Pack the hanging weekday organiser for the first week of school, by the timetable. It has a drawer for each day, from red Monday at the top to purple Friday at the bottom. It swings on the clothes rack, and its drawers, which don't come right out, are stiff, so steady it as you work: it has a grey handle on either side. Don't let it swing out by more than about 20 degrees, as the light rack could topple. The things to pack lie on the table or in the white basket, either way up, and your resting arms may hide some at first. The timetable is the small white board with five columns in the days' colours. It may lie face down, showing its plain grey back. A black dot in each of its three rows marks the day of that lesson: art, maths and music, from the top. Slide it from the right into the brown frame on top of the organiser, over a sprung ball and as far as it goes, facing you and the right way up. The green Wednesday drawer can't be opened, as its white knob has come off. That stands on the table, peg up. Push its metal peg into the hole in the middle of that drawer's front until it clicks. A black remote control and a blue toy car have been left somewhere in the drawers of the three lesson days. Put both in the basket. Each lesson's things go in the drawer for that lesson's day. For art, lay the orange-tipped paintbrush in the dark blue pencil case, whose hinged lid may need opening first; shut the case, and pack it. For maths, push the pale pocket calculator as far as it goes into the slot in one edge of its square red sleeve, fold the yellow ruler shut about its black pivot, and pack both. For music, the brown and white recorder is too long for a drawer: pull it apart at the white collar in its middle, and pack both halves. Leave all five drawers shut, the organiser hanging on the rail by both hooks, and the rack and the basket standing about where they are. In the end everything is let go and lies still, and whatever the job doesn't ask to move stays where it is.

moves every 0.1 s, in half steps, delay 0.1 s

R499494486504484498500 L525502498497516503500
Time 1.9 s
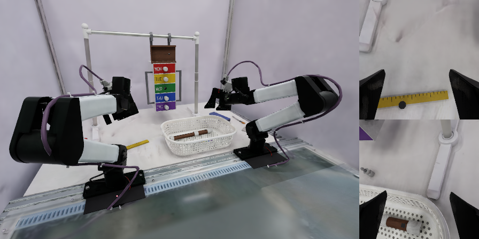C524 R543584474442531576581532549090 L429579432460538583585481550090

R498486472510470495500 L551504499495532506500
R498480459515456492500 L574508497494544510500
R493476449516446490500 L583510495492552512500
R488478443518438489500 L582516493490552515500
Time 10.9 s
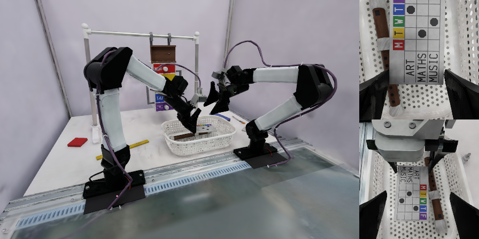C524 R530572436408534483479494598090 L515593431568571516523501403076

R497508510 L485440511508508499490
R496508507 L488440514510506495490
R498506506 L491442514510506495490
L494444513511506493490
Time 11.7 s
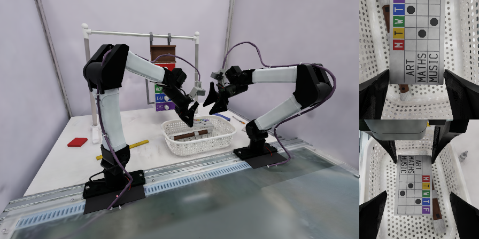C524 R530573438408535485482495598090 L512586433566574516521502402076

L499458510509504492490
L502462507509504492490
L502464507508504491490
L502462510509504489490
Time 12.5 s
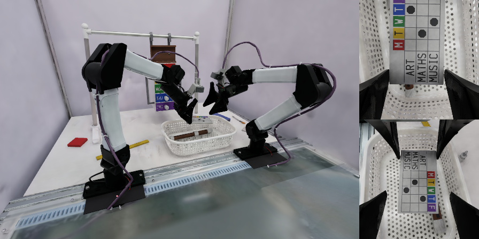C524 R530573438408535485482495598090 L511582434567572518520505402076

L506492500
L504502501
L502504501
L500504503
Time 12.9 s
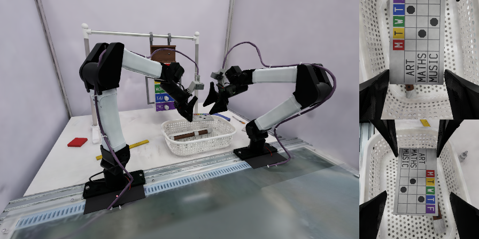C524 R530573438408535485482495598090 L512580434569570517519505402076

L500504503
L500504503
L500504503
L500504503
L500504503
L502504501
L502504501
L502506501
L500506500
L500506500
L500506500
L500506500
R498510499 L500506500
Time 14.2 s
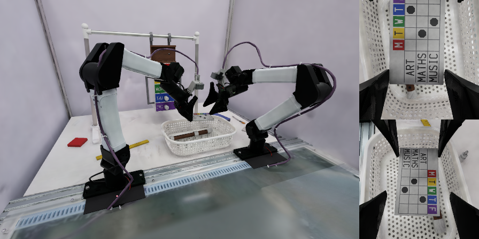C524 R530573437408535484482495598090 L512580434569570517519505402076

R498522499499502502500
R496532499
R492528504
R489516509505504504500
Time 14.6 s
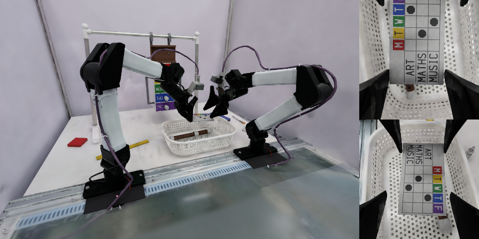C524 R530578435408535483481498598090 L512581434569570517519505402076

R490504515506504505500
R491504516506506505500
R491504516505504504500
R491510514503504503500
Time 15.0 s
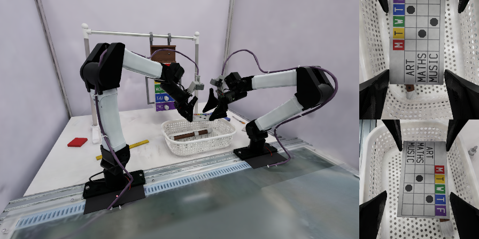C524 R530580436408534483481497598090 L512581434569570517519505402076

R490510512
R490512512
R492508512
R495504512
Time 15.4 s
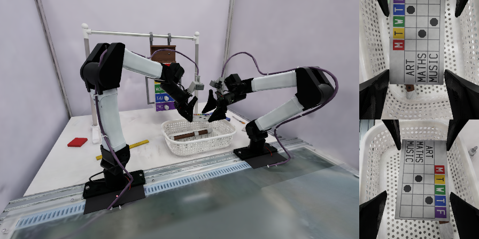C524 R529582436407534483481496598090 L512581434569570517519505402076

R497500513
R497500513
R495500512
R495500512
R497500510
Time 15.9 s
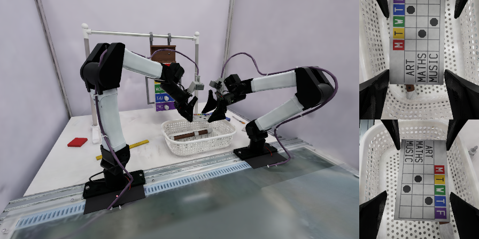C524 R528582436407534484481496598090 L512581434569570517519505402076

R499500507
hold
hold
hold
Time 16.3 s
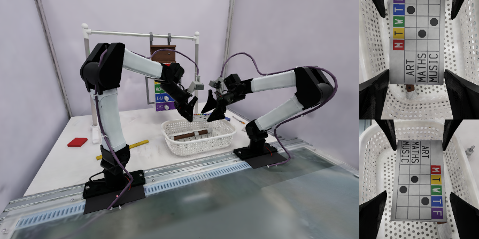C524 R528582437407534485482496598090 L512581434569570517519505402076

hold
R500504500
R500506500
R500506500
hold
R499500502502500501460
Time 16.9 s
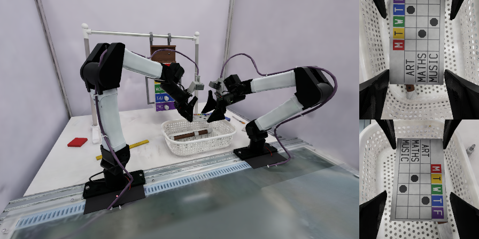C524 R528583437407534485483496598090 L512581434569570517519505402076

R499498502502500501460
R500500500502500501460
R500498500500500500460
R500498500500500500460
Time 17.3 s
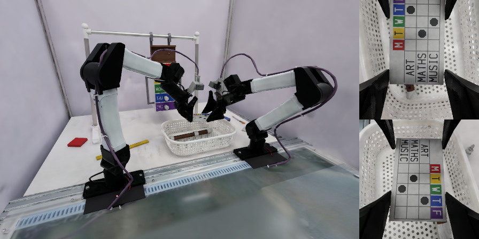C524 R528583437407534485483495598076 L512581434569570517519505402076

R500498500500500500460
hold
hold
L498500499500500500514
L498500499500500500514
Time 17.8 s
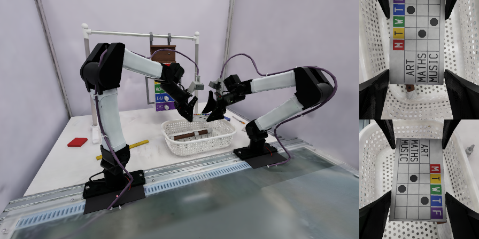C524 R528583437407534485483495598076 L512581434569570517519505402076

L498500499500500500514
hold
L498502496
L498502496
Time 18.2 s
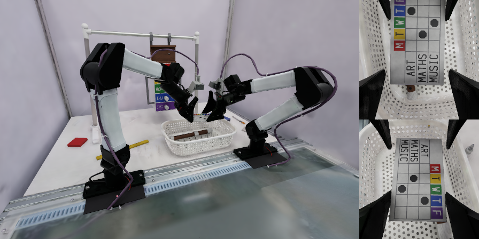C524 R528583437407534485483495598076 L512581434569570517519505402089

L498502496
L498502496
L497502497
L480484493
L461468488
L439452498503494497500
L425438508508488491500
L443448509506492490500
L449460517507490485500
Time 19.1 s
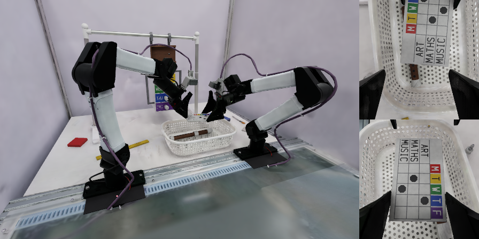C524 R528583437407534485483496598076 L502573437569567527528509404089

L450472525508488481500
L455482525507488482500
R499476517513500503490 L454466539514484478500
R497456537528502508490 L458450546520482473500
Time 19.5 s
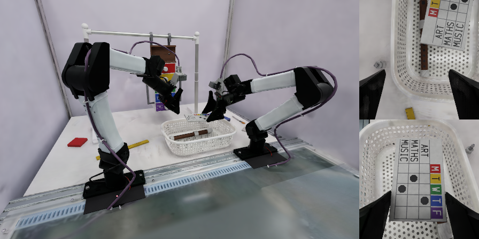C524 R528583437407534485483496598076 L494571441570563534537509408089

R496450541530502507490 L465454541518486476500
R496440554539502510490 L458452546519482474460
R499438560543502511490 L459450552519482471460
R499448554539502507490 L464458543516484475461
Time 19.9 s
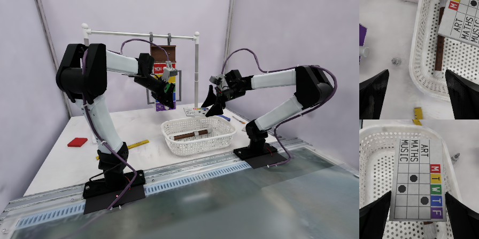C524 R527575443406532490484481597076 L486566448571553547549511414051

R499442557542502509490 L459452549518482473489
R498438558545502509490 L457446550522480471493
R499446554540504508490 L463450544521484476500
R498438558546504510490 L456448546522480474500
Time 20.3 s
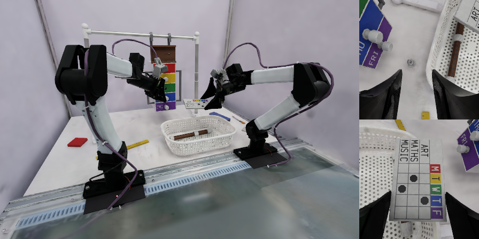C524 R527567450405530496486466593076 L477563455568542560562511422040

R497432563549502513490 L455442551523480473500
R498436561546504510490 L460448544521482476500
R497426568551504511490 L453444549524480475500
R496420567554502514490 L452442551524480475500
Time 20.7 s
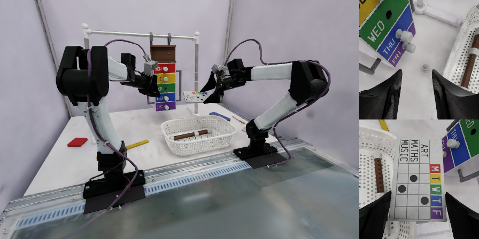C524 R527561456404526501488451587076 L470558461564530571572509431040

R496428560549502513490 L457452545521482478500
R495424564552502513490 L450452550521480476500
R497418563554500514490 L448454555521478476500
R496422557549500513490 L452466551517480477500
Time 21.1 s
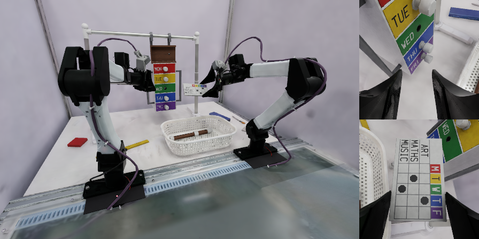C524 R526553464403522507491437577076 L462551467558517580580507440040

R498416561554500514490 L445464556517476477500
R496412560556500514490 L440462559518474476500
R497420553551500514490 L445464553517476480500
R498412558554502514490 L456474539513482485500
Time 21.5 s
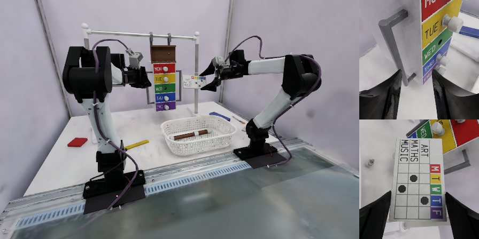C524 R525545472402516511495424565076 L455548474551506586586501449040

R499408560558502515490 L475480523509488492500
R500416552552502513490 L487484515508492496500
R502412557555502512490 L487492512504494498500
R501406558559502514490 L488496511503494500500
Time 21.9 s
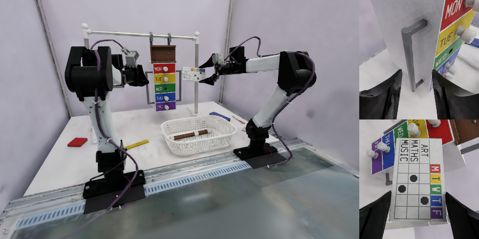C524 R524538479401509513499414551076 L453545476548502588588500452040

R501416551552502513490 L491498511
R503416552552504513490 L491498511
R505418546551504511490 L492500509
R505414546551506511490 L495498506
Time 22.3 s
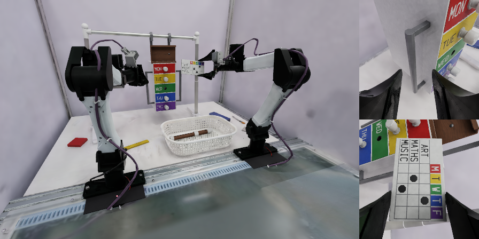C524 R523530486401502514503407536076 L453546477546501589589500454040

R507430538542506509490 L496496502
R508440531539506510490 L497492500
R509444529535506508490 L500492500
R508446531533506507490 L500494500
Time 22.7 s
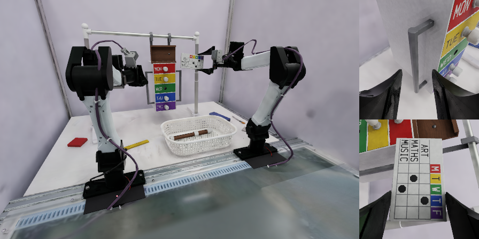C524 R523524490401497513506403523076 L452546477546502589589500454040

R509448529530508507490 L500494500
R511452525529508506490 L500494500
R511454525529508506490 L500494500
R512456526526508506490 L500494500
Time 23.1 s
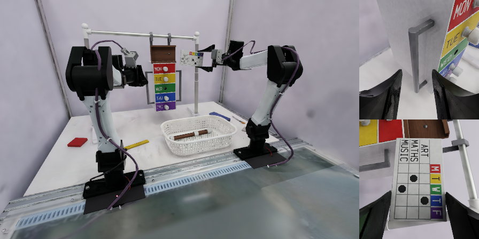C524 R522520492401494512508402516076 L452546477546501589589500454040

R512458526526508506490 L503494500
R512462523523508507490 L501496498
R511466518520508504490
R511470515517508504490
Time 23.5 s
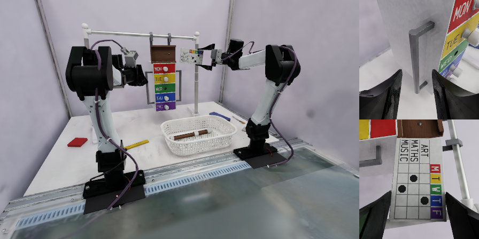C524 R522518494401492512509401511076 L452545477546501589589500454040

R511472512515508504490
R512476513513508503490
R512478513513508503490
R511480512510508503490
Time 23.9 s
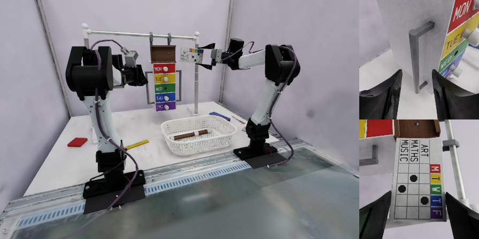C524 R523516494401491513510401508076 L452545477546501589589500454040

R507486511509506502490
R504492508504506501490
R504496508
R502500507
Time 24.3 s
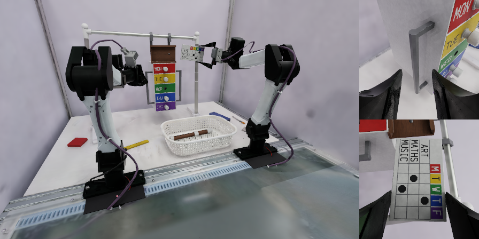C524 R524514495401490514510401503076 L452545477546501589589500454040

R502502504
hold
hold
R500504500
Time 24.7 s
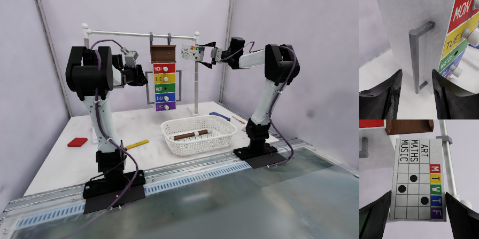C524 R524514496402490515511401503076 L452545477546501589589500454040

R498504499
R500504497
hold
hold
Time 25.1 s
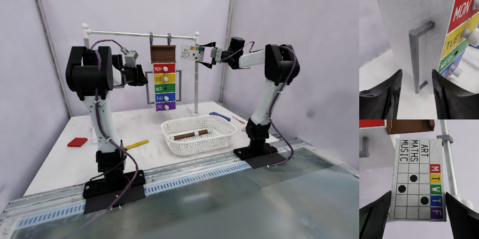C524 R524515496402490516511401504076 L452545477546501589589500454040

hold
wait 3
R496500499502496501490 L504500514500502500500
R490500499 L508502525500504500500
R490500499 L506502526
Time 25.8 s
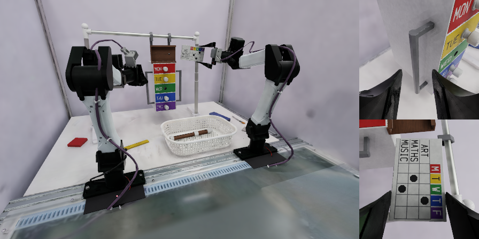C524 R524515496402490516510401504076 L452544478546500589589501454040

R487500502500494503490 L511512533
R488502505 L515522531496504499500
R486502507500494503490 L517518533
R486504504500494503490 L515516526
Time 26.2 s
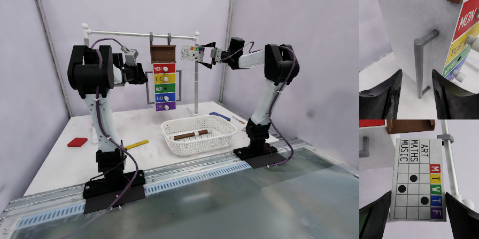C524 R524515497402490516511401504076 L452544481546501589589500454040

R487500502 L515512523
R487498500 L515510523
R488500498 L516510527
R488500498 L517512530
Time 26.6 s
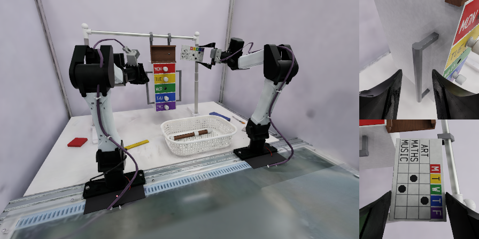C524 R524515497402489516511401504076 L454544483547500588588501453040

R488502498 L512514526
R488502498 L508514522
R491500495 L504512517
R494498495 L506510515
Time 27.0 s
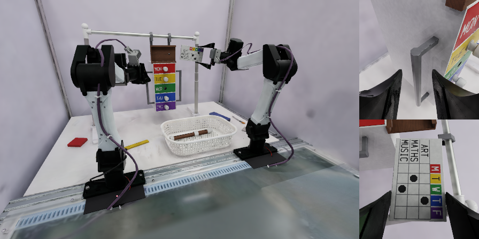C524 R522516498402489514512401505076 L454544484547501588588500453040

R497496495 L506510515
R498498496 L506510515500500500460
L505510512500500500460
L502508507500500500473
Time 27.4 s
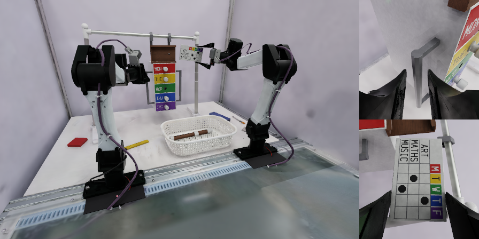C524 R522515497402489513512401504076 L455545486548501588588500452012

L500504503500500500489
L500504503500500500489
L500504500498500499488
hold
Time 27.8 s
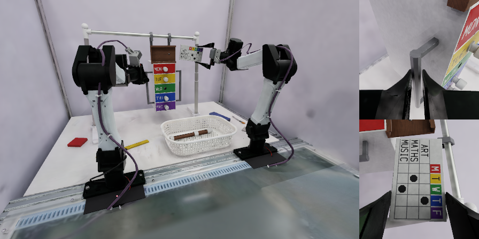C524 R522515497402489513512401504076 L455545486548500588588501452012

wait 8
R494502500
R489502501498498499490
R483504501498496499490
R481506504497496500490
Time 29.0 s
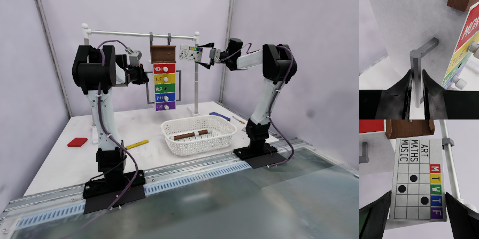C524 R521514496401488512512401503076 L455545486548500588588501452012

R475512505496494499490
R471514507496494499490
R478508505
R486504504
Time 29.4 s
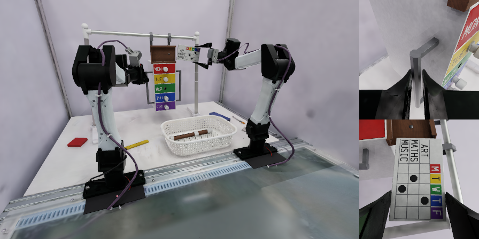C524 R517515496401489508512401505076 L455545486548500588588501452012

R496504505
R498504506
R497506510
R494506516
R493506520
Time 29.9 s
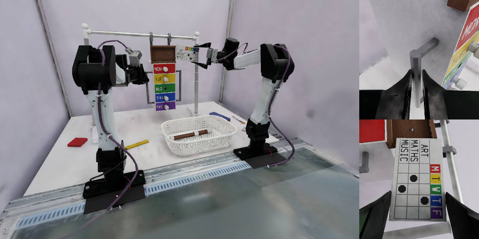C524 R516515497401489508512401505076 L455545486548500588588501452012

R492506522498500499490
R494504516
R495502509
R499510504497502500490
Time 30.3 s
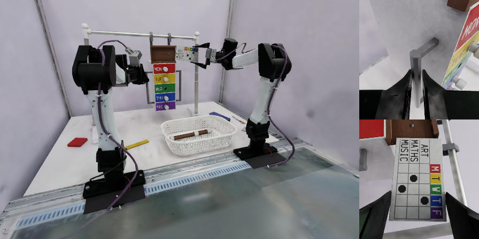C524 R516515499401489507511401506076 L455545486548500588588501452012

R499518504496502499490
R499520504
R499526504494502498490
R499532504491502498490
R499532504491502498490
R499532504491502498490
R499532504491502498490
R499532504491502498490
R499526504494502498490
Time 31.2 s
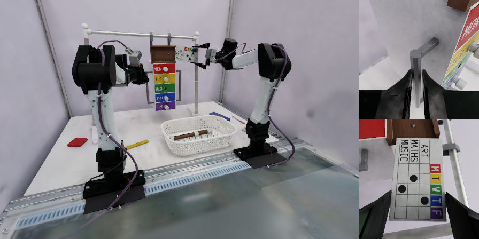C524 R515517499401490507511401508076 L455545486548500588588500452012

R500514503
R500508503
R500508503
R500508503
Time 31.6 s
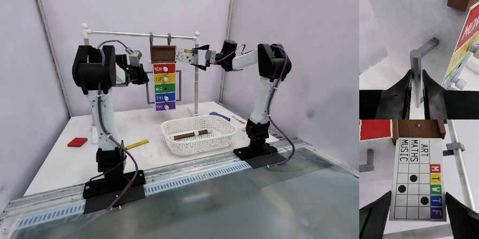C524 R515518499401490508511401508076 L455545486548500588588500452012

R500508503
R500508503
R500508503
R500508503
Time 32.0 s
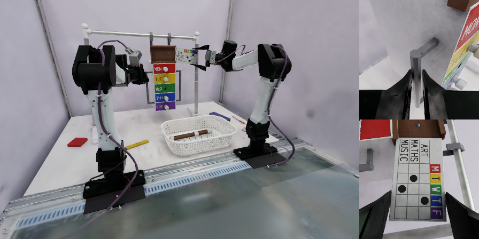C524 R515518499401490508511401507076 L455545486548500588588500452012

R500508503
R500506503
R500506503
R499504502
R497502500498502496490
R494500498502502494490
R493500496504502493490
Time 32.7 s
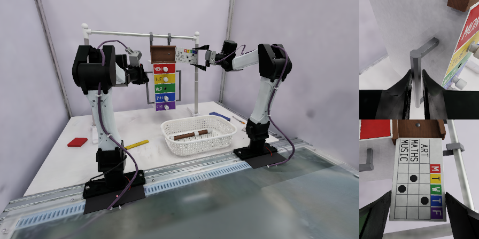C524 R515518498401490509510401506076 L455545486548500588588500452012

R490498497505502491490
R488496498505500491490
R485494496505498491490
R484496494504498493490
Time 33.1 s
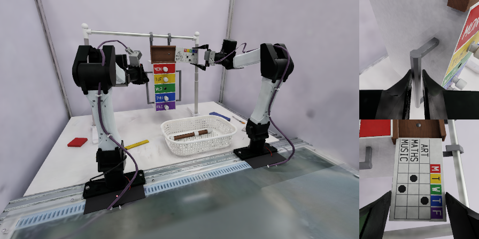C524 R515517498401493511507400501076 L455545486548500588588500452012

R482494493502498491490
R478494492503498490490
R472492490503496490490
R466492487504494493490
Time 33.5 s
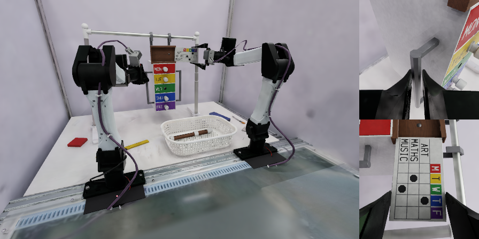C524 R514516497401496512504400499076 L455545486547500588588500453012

R462494486502494494490
R458496485501494496490
R452496483500494497490
R447496482500494500490
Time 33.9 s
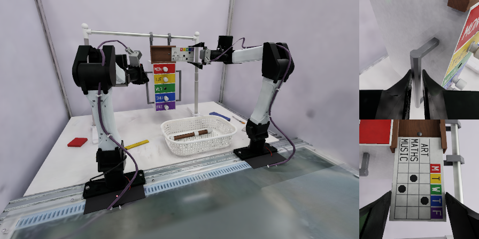C524 R509515496401498513501400498076 L455545486547500588588500453012

R461498488500492500490
R461496488500492500490
R461496488500490500490
R458496485500490500490
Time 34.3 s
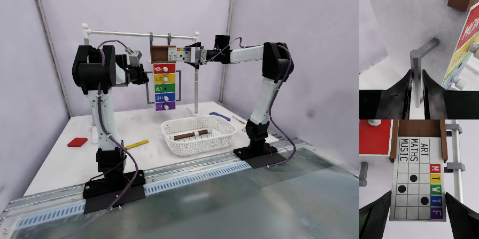C524 R505515494401499515501400498076 L455545486547500588588500453012

R466496487500490500490
R469496490500490500490
R468496488500490500490
R463496487500490500490
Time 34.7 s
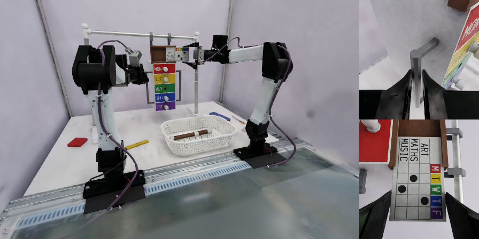C524 R502515494401499515501400497076 L455545486547500588588500453012

R463496487500490500490
R466496487499490502490
R471496488499488502490
R477496491499488502490
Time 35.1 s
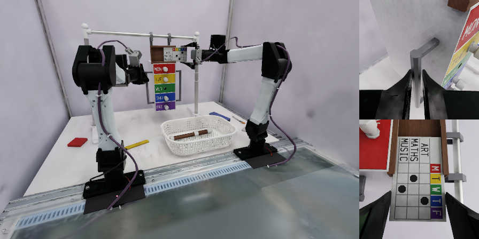C524 R500515493401499515501400497076 L455545486547500588588500453012

R479496490499488502490
R479496490499488502490
R481496492499488502490
R481496492499488502490
R481496492500490500490
R485496493500492500490
